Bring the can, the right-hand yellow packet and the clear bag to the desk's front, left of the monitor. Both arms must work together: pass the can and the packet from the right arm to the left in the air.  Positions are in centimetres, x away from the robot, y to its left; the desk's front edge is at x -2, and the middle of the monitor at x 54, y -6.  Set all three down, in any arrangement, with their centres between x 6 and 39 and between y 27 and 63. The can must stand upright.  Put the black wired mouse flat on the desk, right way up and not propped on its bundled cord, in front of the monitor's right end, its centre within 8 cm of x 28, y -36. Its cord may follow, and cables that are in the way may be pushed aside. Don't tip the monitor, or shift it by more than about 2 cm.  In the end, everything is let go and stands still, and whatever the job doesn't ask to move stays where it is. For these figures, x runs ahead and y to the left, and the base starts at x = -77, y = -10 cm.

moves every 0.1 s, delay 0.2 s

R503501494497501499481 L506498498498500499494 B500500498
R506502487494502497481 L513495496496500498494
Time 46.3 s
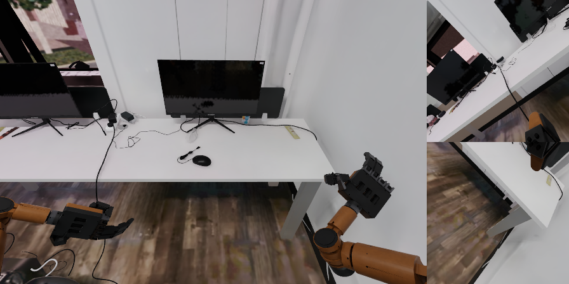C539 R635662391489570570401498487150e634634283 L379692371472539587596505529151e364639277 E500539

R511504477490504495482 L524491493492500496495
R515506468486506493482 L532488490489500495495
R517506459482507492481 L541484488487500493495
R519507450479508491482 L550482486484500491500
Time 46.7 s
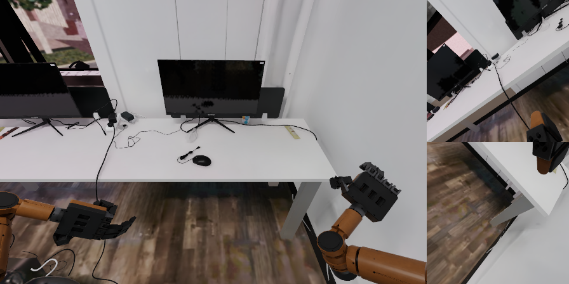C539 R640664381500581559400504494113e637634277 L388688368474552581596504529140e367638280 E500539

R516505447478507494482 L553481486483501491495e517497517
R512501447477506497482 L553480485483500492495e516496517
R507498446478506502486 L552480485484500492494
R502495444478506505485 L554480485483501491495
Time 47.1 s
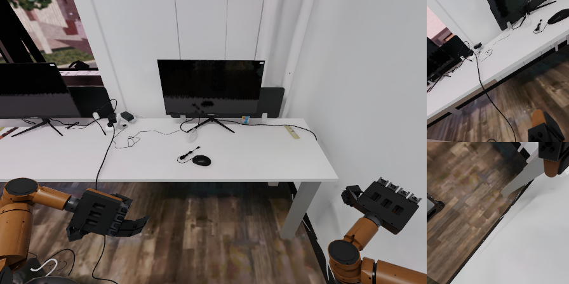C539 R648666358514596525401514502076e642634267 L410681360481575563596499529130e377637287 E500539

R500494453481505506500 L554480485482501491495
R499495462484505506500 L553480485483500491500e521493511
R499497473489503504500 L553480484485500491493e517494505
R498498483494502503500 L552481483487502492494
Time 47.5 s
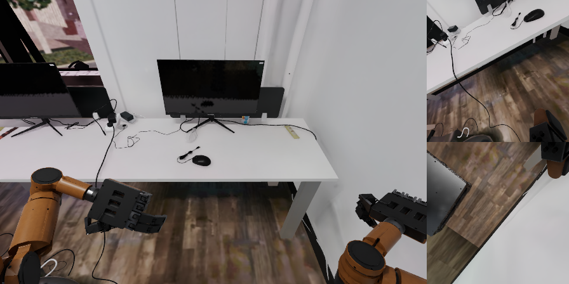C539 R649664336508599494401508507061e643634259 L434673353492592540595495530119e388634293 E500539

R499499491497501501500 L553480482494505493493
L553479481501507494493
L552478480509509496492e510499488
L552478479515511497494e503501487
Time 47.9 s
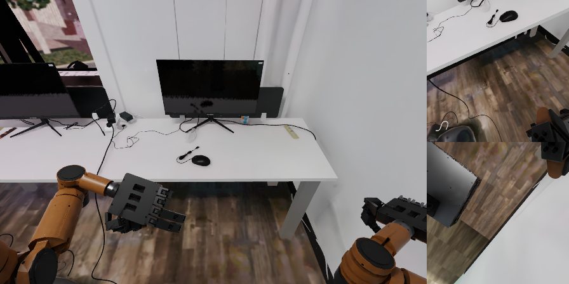C539 R648663332505599488401506508061e642634257 L456664344504595530596488525105e397632292 E500539

L550480476518513498493
L551478477520514498493
L550478478521513497494
L549478478521513497495e499497501
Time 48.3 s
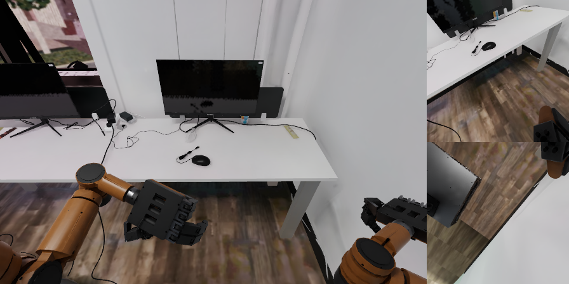C539 R648663332505599488401506508061e642634257 L479655335516584553598480502091e401631288 E500539

L542482481517511499500e494497509
L534486484515510499500
L524489489511507499500
L516492492507504499500
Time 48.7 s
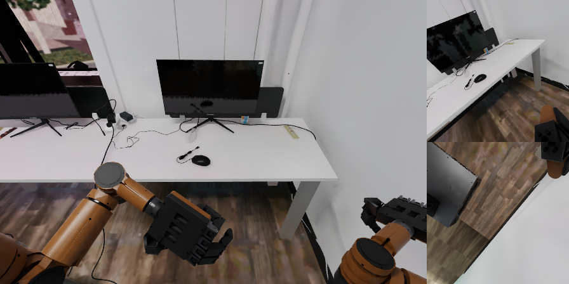C539 R648663332505599488401506508061e642634257 L497647327529566570596479480086e402630288 E500539

L508496497503502499500e492499510
L502499500e490500511
hold
hold
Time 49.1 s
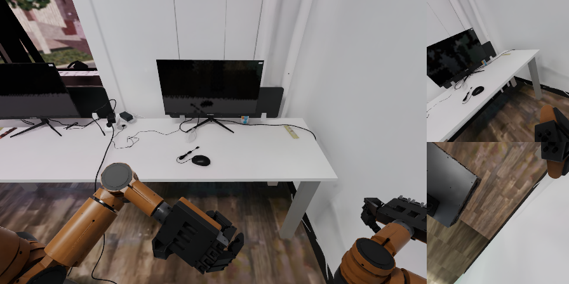C539 R648663332505599488401506508061e642634257 L501645325532561572595480475086e403629290 E500539

hold
E440579
E440579
E476535
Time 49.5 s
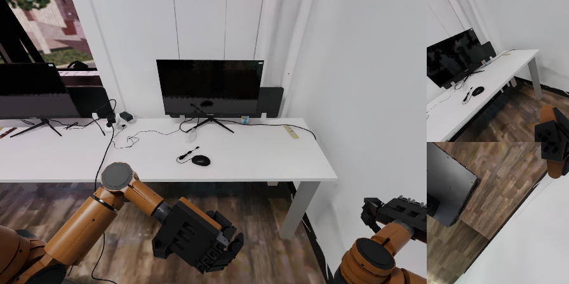C539 R648663332505599488401506508061e642634257 L501645325532561572595480475086e402629291 E497543

hold
hold
hold
B505501500
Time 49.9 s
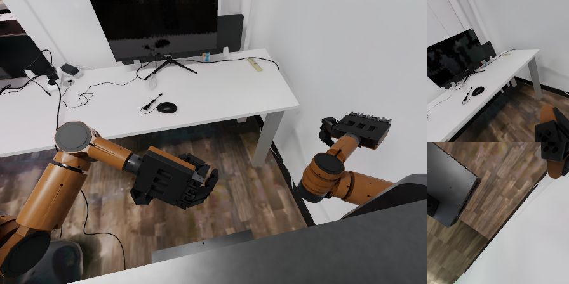C554 R622661363508599490401506487061e633632289 L480643324516561577598480496086e391627270 E488555

B510502501
B515502501
B519503501
B521504502
B521504502
B521505502
B521505502
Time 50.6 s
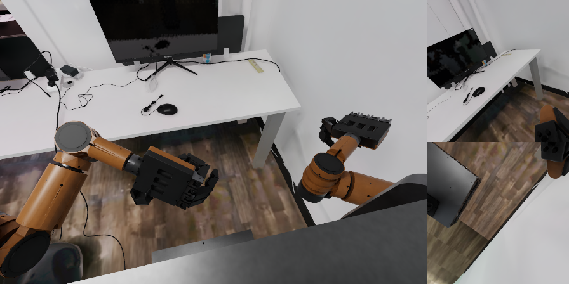C555 R622662361508599490401506487061e633632286 L480643323516561577598480496086e391628269 E488555

B521505502
B521505502
B521505502
B521504502
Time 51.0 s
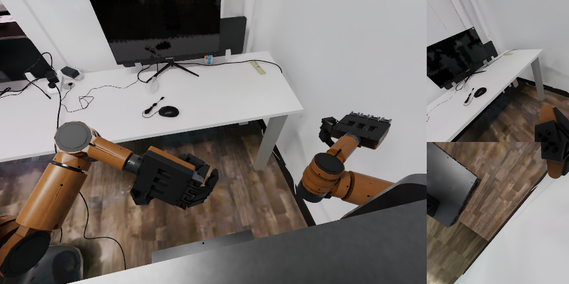C555 R622657360508599490401506487061e633627286 L480638322516561577598480496086e391622268 E488555

B521504502
B522504502
B522505502
B522505502
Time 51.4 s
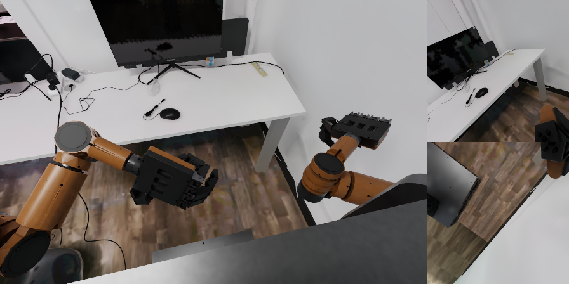C555 R624660361508599490401506486061e635630286 L482641322516561577598480496086e393625267 E488555

B521505502
B521505502
B521505502
B521505502
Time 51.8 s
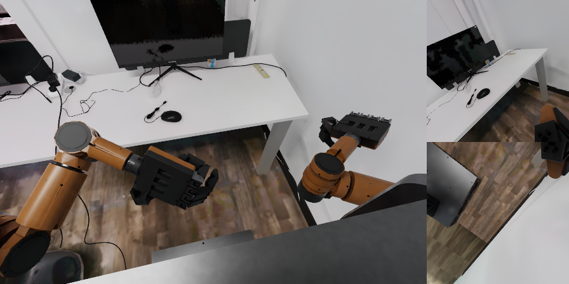C554 R622658361508599490401506487061e633628287 L480639324516561577598480496086e390623269 E488555

B521504502
B521504502
B521504502
B521505502
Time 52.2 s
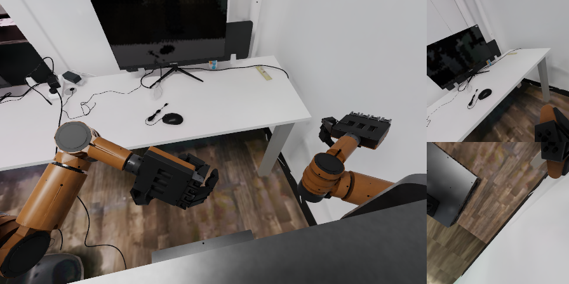C555 R625659361508599490401506487061e636630286 L483641322516561577598480496086e394625268 E488555

B522505502
B522505502
B522505502
B521505503
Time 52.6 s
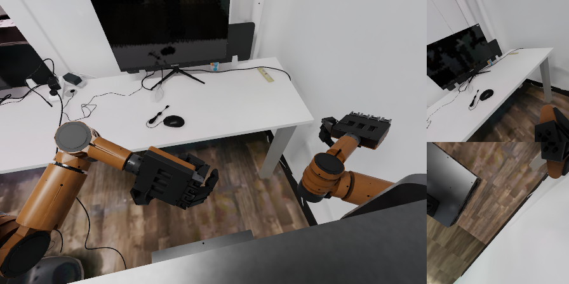C555 R622658365508599490401506487061e632629290 L480640327516561577598480495086e390624273 E488555

B521505502
B521504502
B521504502
B521504502
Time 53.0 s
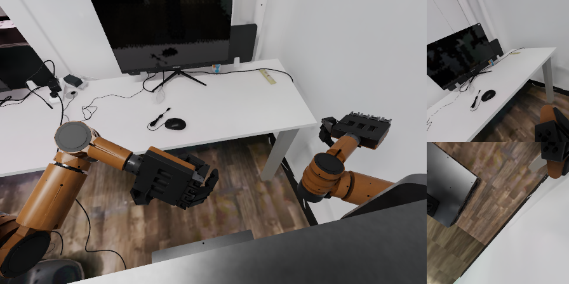C555 R621659358508599490401506487061e632630283 L479641319516561577598480496086e390625265 E488555

B521505502
B521505502
B521505502
B521505502
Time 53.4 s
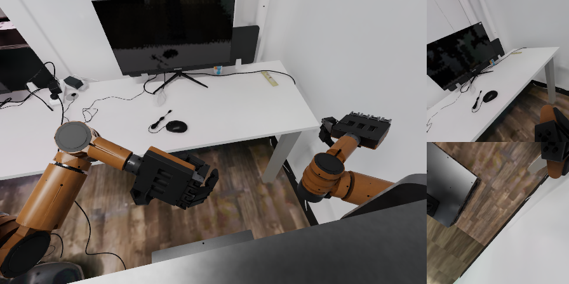C555 R619661355508599490401506487061e629632281 L477643318516561577598480496086e387627263 E488555

B522505502
B522505503
B522504502
B521504502
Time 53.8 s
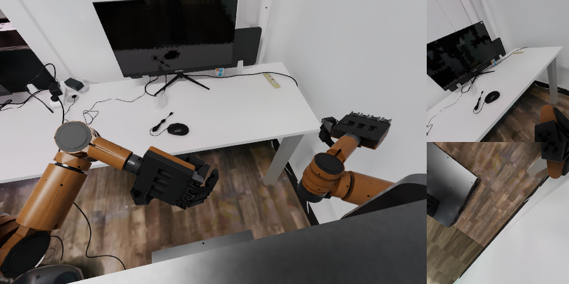C555 R625660359508599490401506487061e635631285 L482642322516561577598480495086e393626268 E488555

B521504502
B521505502
B521505502
B521505502
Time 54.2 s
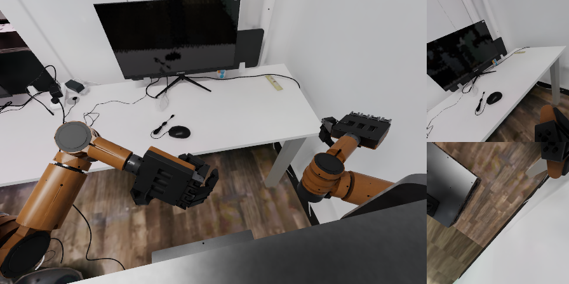C554 R618662361508599490401506487061e628633286 L475644323516561577598480495086e386628269 E488555

B521505502
B521505503
B521504502
B521504502
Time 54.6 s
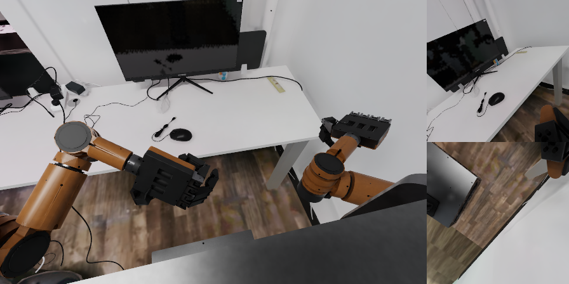C555 R622655358508599490401506487061e632625284 L480636320516561577598480496086e391620265 E488555

B522504502
B522505502
B522505502
B522505502
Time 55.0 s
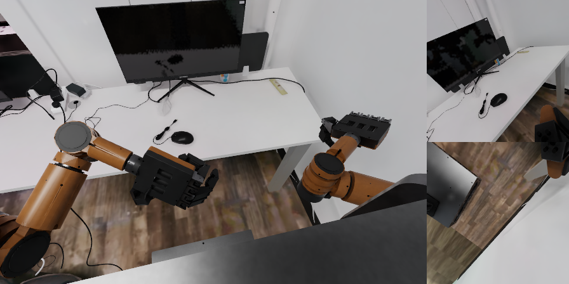C554 R623659364508599490401506487061e634630290 L481641326516561577598480496086e392625271 E488555

B521505502
B521505502
B521505502
B521504502
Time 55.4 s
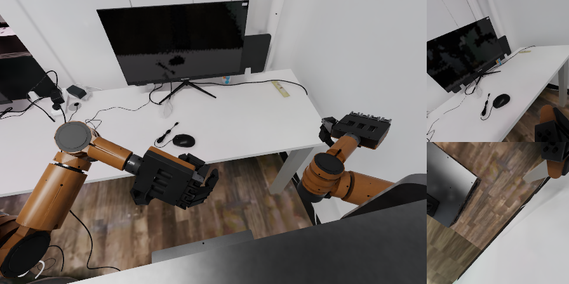C555 R630661358508599490401506488061e640632284 L488643321516561577598480495086e398627267 E488555

B521504502
B521504503
B521505502
B521505502
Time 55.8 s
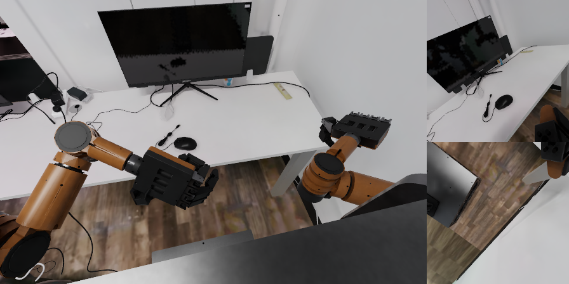C555 R620661365508599490401506487061e631631290 L478642327516561577598480496086e389626272 E488555

B521505502
B522505502
B522504502
B522504502
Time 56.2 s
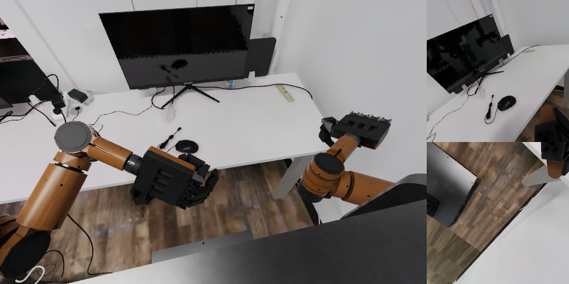C554 R623656364508599490401506486061e634627289 L481638325516561577598480496086e392622270 E488555

B522504502
B521505502
B521505502
B521505503
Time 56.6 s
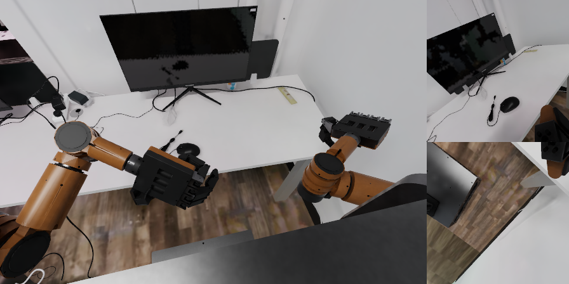C554 R622659361508599490401506488061e632629287 L479640324516561577598480495086e390624270 E488555

B521505503
B521505502
B521504502
B521504502
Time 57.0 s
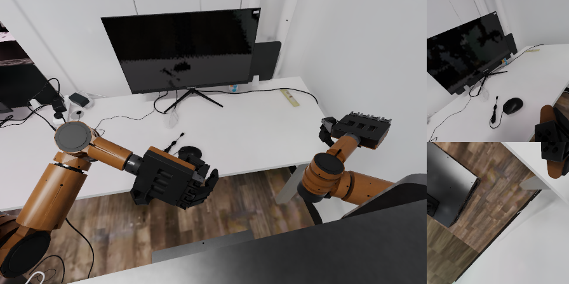C555 R624658362508599490401506487061e635629287 L482640323516561577598480496086e393624269 E488555

B521504502
B521505502
B522505502
B522505502
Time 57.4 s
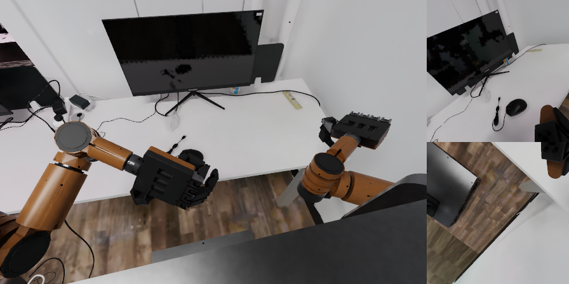C555 R624657358508599490401506486061e635628284 L482639320515561577598480496086e393623264 E488555

B522505502
B522504502
B521504502
B521504502
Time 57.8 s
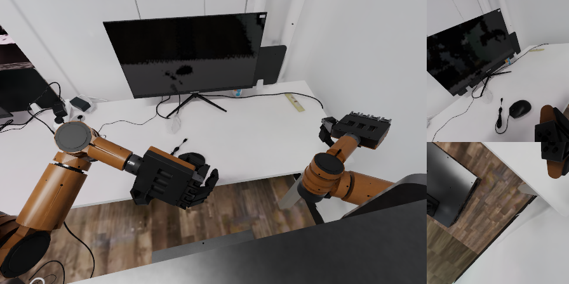C555 R626661361508599490401506487061e637631286 L484642323516561577598480496086e395627268 E488555

B521505502
B521505502
B521505503
B521505502
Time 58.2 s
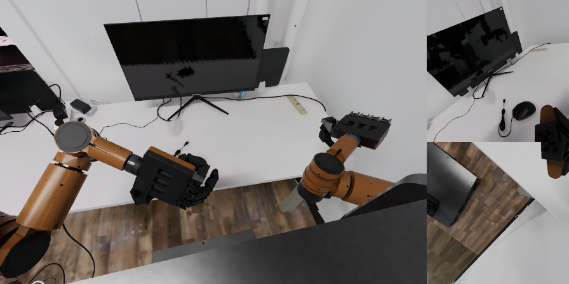C555 R621659362508599490401506486061e632629288 L479640323515561577598480497086e390624267 E488555

B521505502
B521504502
B521504502
B522504502
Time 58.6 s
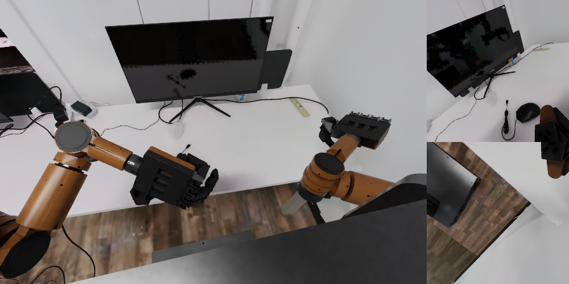C555 R625661360508599490401506487061e636631285 L483642322516561577598480496086e394626267 E488555

B522505502
B522505502
B522505502
B521505502
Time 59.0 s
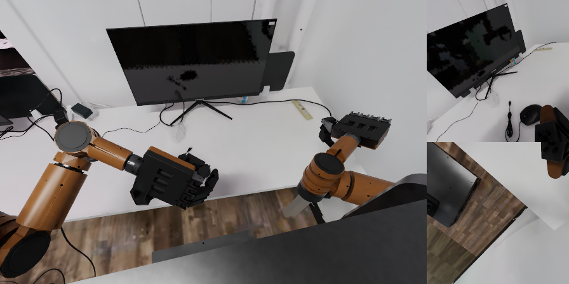C555 R623660358508599490401506489061e632630284 L480642323517561577598480494086e390626269 E488555

B521504502
B521504502
B521504502
B521505502
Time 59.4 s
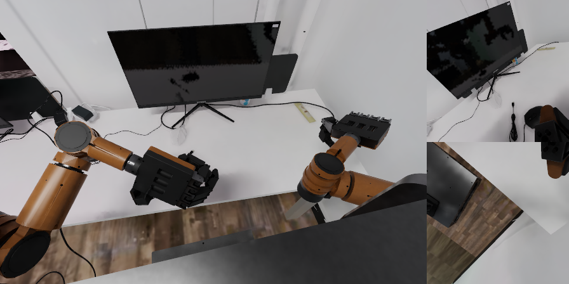C554 R624660360508599490401506487061e634631286 L482642322516561577598480496086e392626268 E488555

B521505502
B521505503
B521505502
B522504502
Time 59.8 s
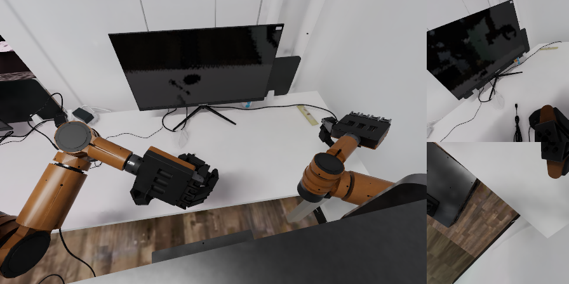C555 R622660358508599490401506487061e633631284 L480642319516561577598480496086e391626265 E488555

B522504502
B522504502
B522505502
B521505502
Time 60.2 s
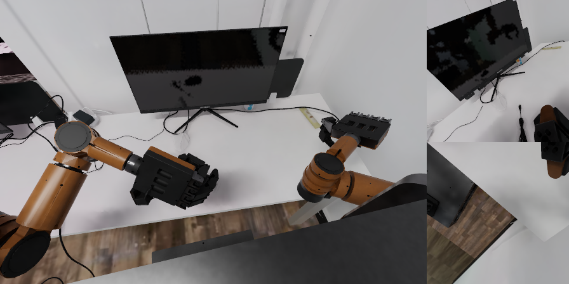C555 R626661363508599490401506486061e637631288 L484642323515561578598480497086e395626267 E488555

B521505502
B521505503
B521504502
B521504502
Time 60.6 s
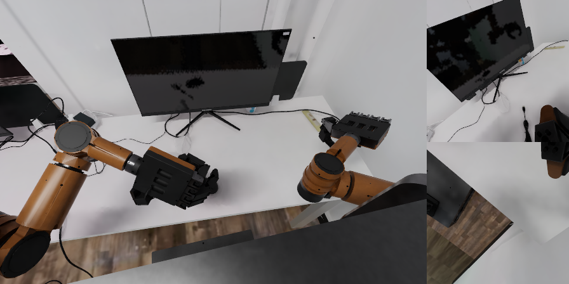C555 R625660360508599490401506487061e636631286 L483642323516561577598480495086e393626269 E488555

B521504502
B521505502
B522505502
B522505502
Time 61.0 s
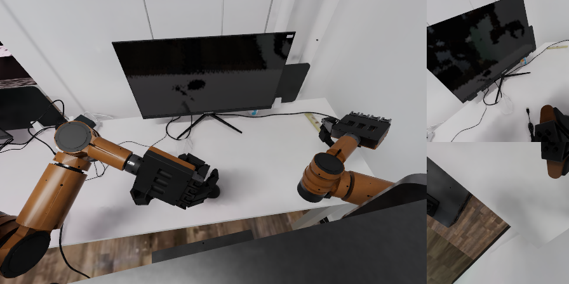C555 R620663362508599490401506487061e631634288 L478645324516561577598480496086e389629270 E488555

B522505502
B522504503
B521504502
B521504502
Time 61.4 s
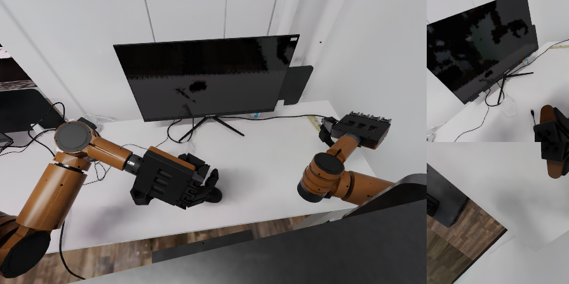C555 R622659361508599490401506487061e633629287 L480640323516561577598480496086e391624268 E488555

B521504502
B521505502
B521505502
B521505502
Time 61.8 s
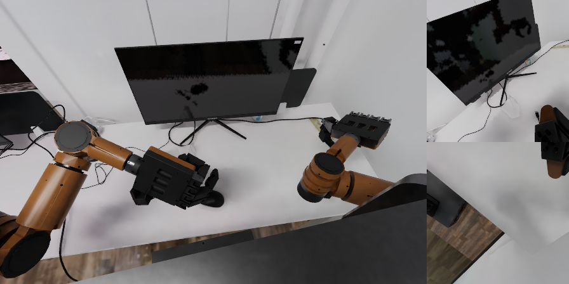C555 R625662357508599490401506486061e636633283 L483644318515561577598480496086e394628263 E488555

B522505502
B522504502
B522504502
B522504502
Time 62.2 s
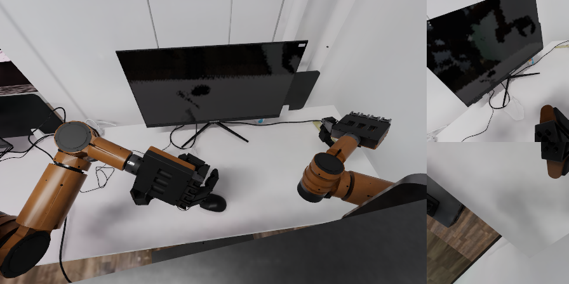C555 R624660360508599490401506487061e635630285 L482641322516561577598480496086e393625267 E488555

B521505502
B521505502
B521505502
B521505503
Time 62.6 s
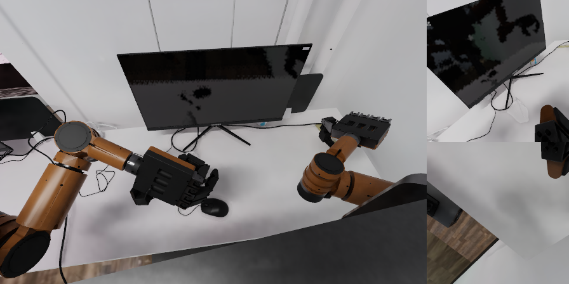C555 R624660360508599490401506487061e634631286 L482642323516561577598480495086e392626269 E488555

B521504503
B521504502
B521504502
B522504502
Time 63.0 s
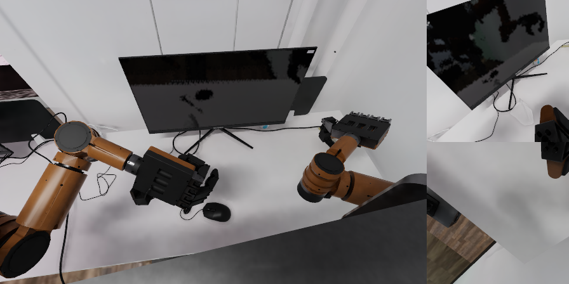C555 R620661362508599490401506486061e632631287 L479642322515561577598480497086e390626267 E488555

B522505502
B522505502
B522505502
B521505502
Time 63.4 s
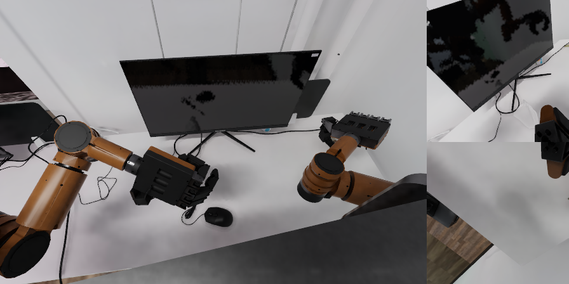C555 R624658361508599490401506486061e635628287 L482639323515561577598480497086e394623267 E488555

B521504502
B521504502
B521504502
B521505502
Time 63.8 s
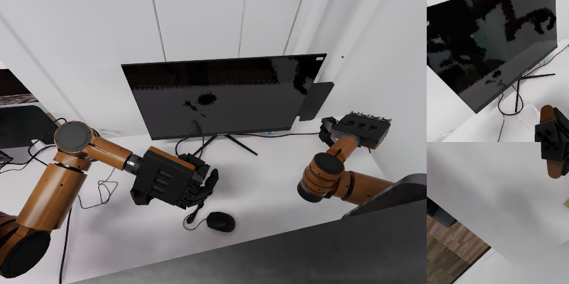C555 R624659360508599490401506487061e635629286 L482640322516561577598480496086e393624267 E488555

B522505502
B522505502
B522505502
B522504502
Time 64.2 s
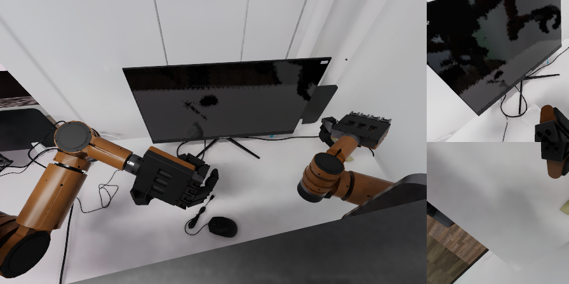C555 R622658361508599490401506486061e634628287 L481639322515561577598480497086e392623267 E488555

B516504502
B511503502
B507502501
hold
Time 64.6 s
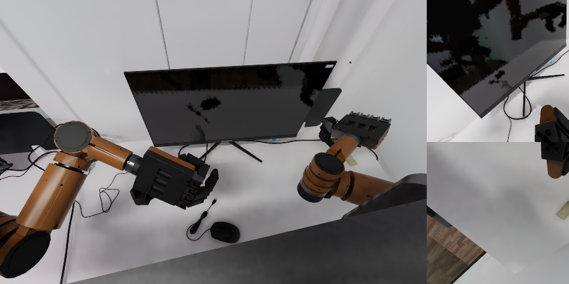C555 R619660361508599490401506485061e631630287 L477641321515561578598480498086e389626264 E488555

hold
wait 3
R500507500e500507501 L500507499e500507500
R500514500e500514501 L500514500e500514500
R500518501e500516500 L500518500e500516500
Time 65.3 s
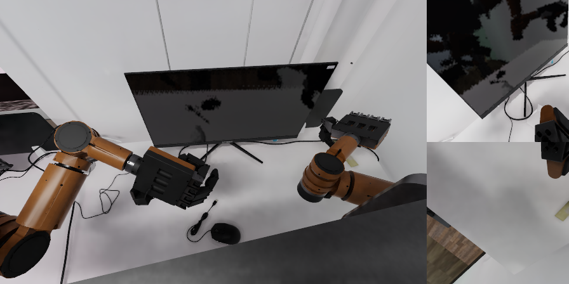C555 R620658362508599490401506487061e631629288 L478639324516561577598480496086e389624269 E488555

R500517500e499516500 L500517500e500516500
R500518500e499518500 L500518500e500517500
R500518500e500518500 L500518500e500518500
R500517500e500518500 L500518500e500518500
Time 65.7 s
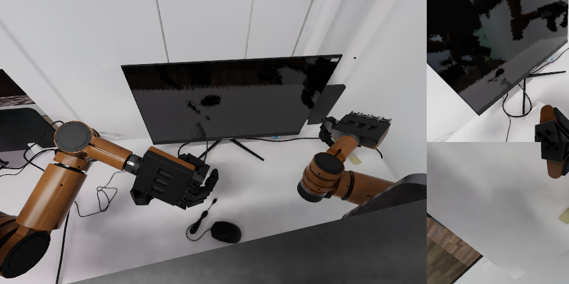C554 R624663362508599490401506487061e635634287 L482645324516561577598480496086e393629269 E488555

R500517500e500518500 L500518500e500517500
R500518500e500518500 L500518500e500517500
R500518500e500518500 L500518500e500517500
R500518500e500518500 L500518500e500517500
